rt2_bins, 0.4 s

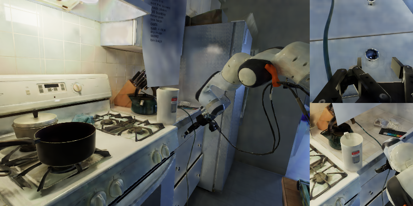R 663 -399 87, 61 11 -79, -2 99 12, 60. Camera 275 661 514, 52 -83 -21, -84 -55 7

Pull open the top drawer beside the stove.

0 127 128 128 128 128 128 80
